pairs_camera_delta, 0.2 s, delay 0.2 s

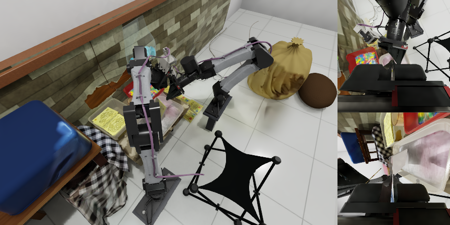R -4 -78 839, -84 52 14, 35 33 87, 2. L -14 -136 790, 65 -4 76, 57 68 -45, 1. Camera 1032, -1 -61 -79

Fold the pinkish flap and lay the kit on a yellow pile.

R: position x=+0 y=+0 z=+0 rotation rx=+0.0 ry=+0.1 rz=-0.1 grip=-2 | L: position x=-10 y=+28 z=+28 rotation rx=-3.8 ry=-1.0 rz=-1.1 grip=-1
